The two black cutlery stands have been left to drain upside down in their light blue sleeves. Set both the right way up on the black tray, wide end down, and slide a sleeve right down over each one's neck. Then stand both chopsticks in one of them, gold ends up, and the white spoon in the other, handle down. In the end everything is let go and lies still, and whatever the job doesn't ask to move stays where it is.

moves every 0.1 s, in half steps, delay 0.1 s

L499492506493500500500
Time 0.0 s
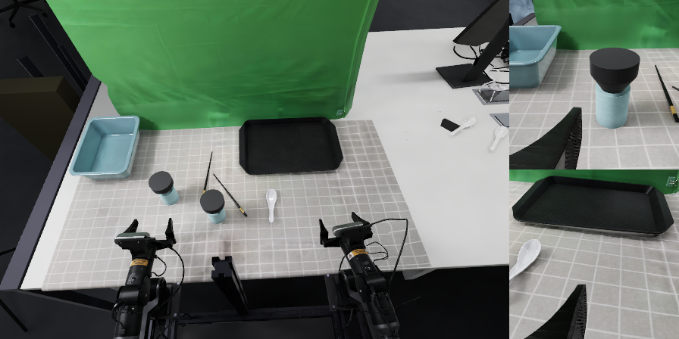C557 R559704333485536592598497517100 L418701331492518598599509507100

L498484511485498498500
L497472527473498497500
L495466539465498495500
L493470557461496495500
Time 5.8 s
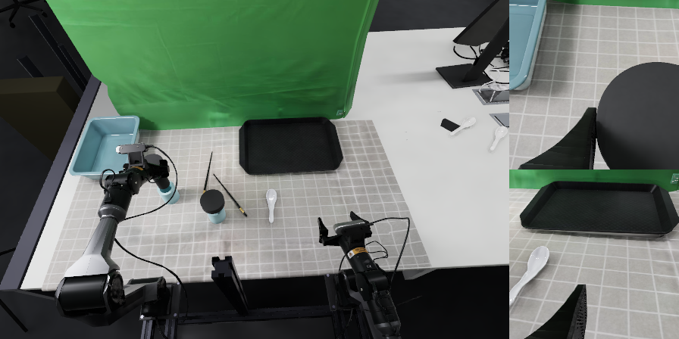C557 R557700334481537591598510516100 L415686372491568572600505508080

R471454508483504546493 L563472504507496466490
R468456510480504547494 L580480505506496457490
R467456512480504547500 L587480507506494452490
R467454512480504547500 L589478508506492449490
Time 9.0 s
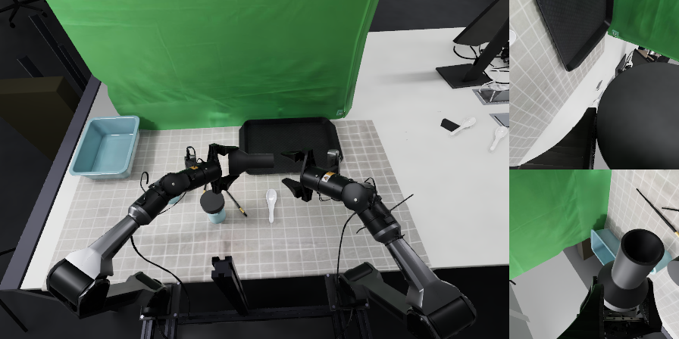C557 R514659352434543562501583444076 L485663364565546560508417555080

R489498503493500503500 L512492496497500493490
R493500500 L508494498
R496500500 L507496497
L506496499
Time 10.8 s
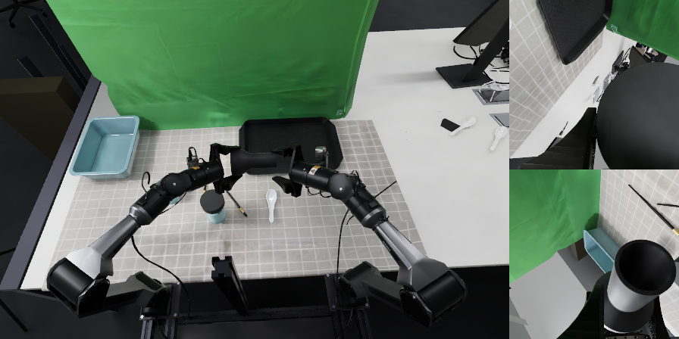C557 R507664358434547559502579439076 L487662363567545560505418556080

R482500524505502503500
R485500521505502503500
R488500519506502501500
R492496514506502501500
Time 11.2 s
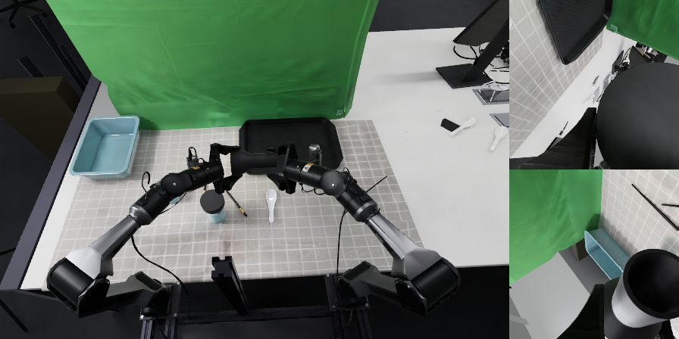C557 R504666361434546559502579439076 L487662363567545560505418556080

R492496514
R490498515
R490500515
R494496513
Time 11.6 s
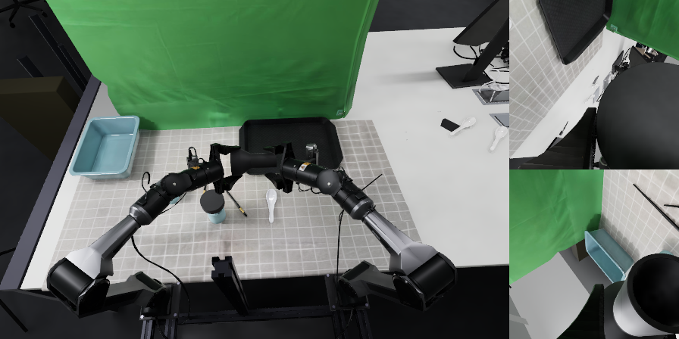C557 R502668362434546559502580440076 L487662363567545560505418556080

R499492509
R500492507
R501492506
R501492506503502502460
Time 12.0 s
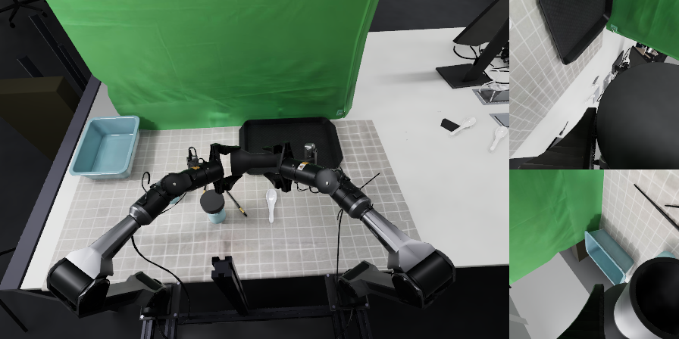C557 R502668363434546559502580440076 L487662363567545560505418556080

R501492506503502502460
R501494506503502502460
R501498503502502501460
R502500501500502500460
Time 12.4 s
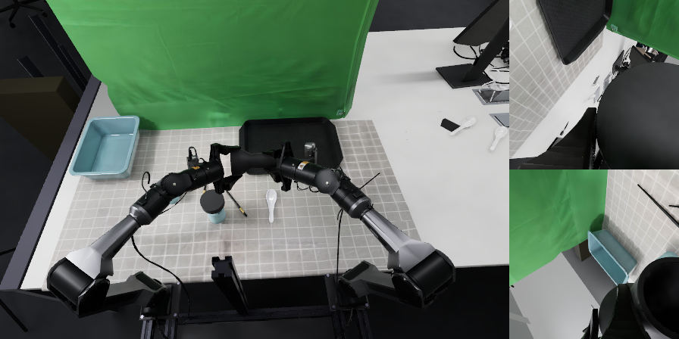C557 R502667364434545560501581441043 L487662363567545560506417556080

R502500501500502500460
hold
hold
hold
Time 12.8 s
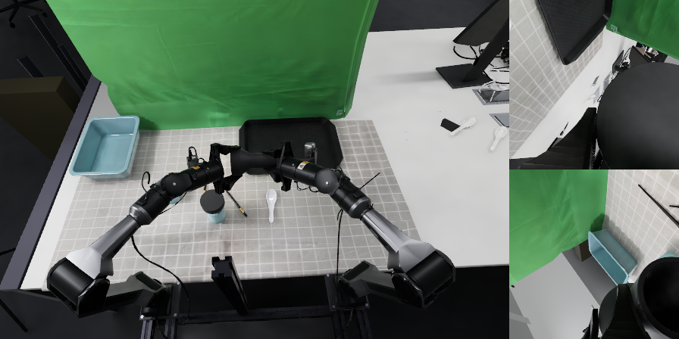C557 R502667364434545560501581441043 L487662363567545560506417556080

hold
L501502498498500499521
L501502498498500499521
L501502498500500500517
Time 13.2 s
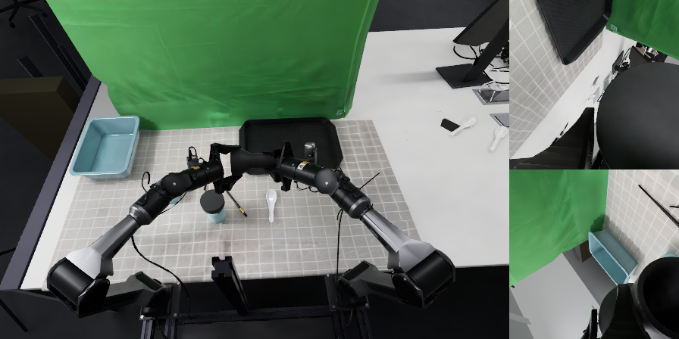C557 R502667364434544561500581441043 L487662363567545560505418556098

hold
hold
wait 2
R515492488 L481492486
R528484477 L463484472
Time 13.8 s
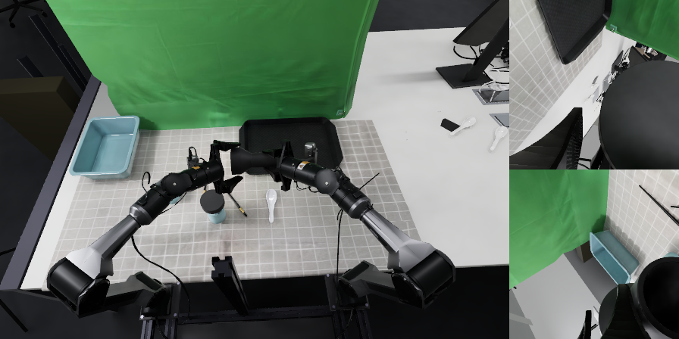C557 R502667364434544561500581441043 L487662363567545560505418556099

R533482478502498497490 L448474456
R535482486505498492490 L439472446500502504500
R529488492506498490490 L446480450500502507500
R526498519513498480490 L457502459507506519500
